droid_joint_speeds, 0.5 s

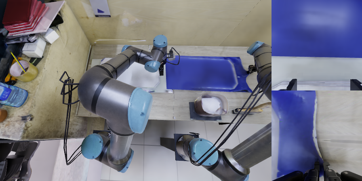R joints -123 -133 -74 -63 90 -216, 547 -789 30, 0 1 -100, 5 -100 -1, 9. L joints -110 -118 -98 -51 81 -112, 534 -111 59, 0 -17 -99, -100 -2 1, 88. Camera 61 39 892, 34 4 -94, 4 -100 -3

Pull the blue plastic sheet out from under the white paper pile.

[-0.06, -0.09, 0.16, -0.07, 0.00, -0.06, 1.00, 0.01, 0.03, 0.00, -0.04, 0.00, 0.01, 0.00]
